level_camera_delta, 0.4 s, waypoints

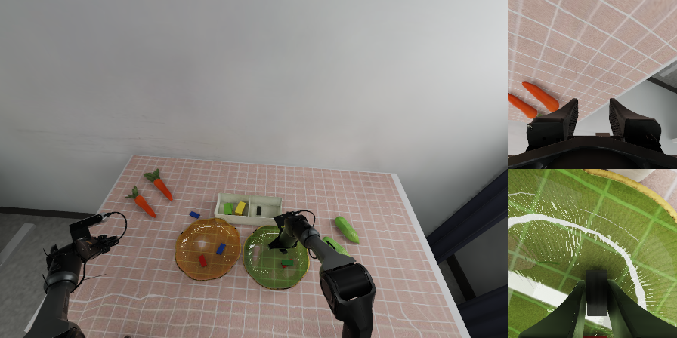R 137 885 417, -6 99 13, 92 1 38, 18. L -489 761 355, -25 82 51, -90 1 -45, 36. Camera 903, 2 73 68, 100 -3 0

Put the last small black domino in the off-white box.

R500491499500500500486 L500500500500500500500
